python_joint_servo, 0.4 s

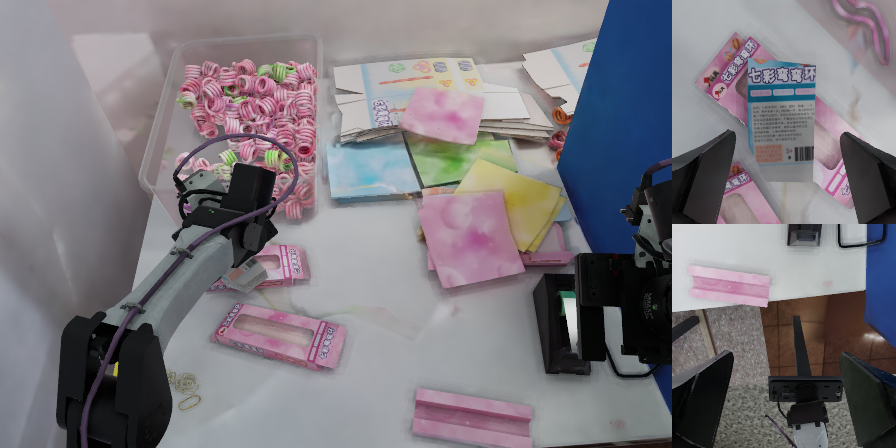R joints 13 86 110 -87 6 12, 274 -258 303, 47 0 -88, -2 -100 -1, 87. L joints -14 130 112 -40 -37 -50, 543 262 91, 54 49 -68, 71 -70 6, 87. Camera 6 -7 855, 61 9 -79, 5 -100 -7
right.servo_j([0.224, 1.497, 1.927, -1.525, 0.103, 0.218])
right.gripper.move(0.087)
left.servo_j([-0.237, 2.277, 1.950, -0.699, -0.649, -0.869])
left.gripper.move(0.087)

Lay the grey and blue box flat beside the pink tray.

left.servo_j([-0.245, 2.323, 1.941, -0.701, -0.647, -0.879])
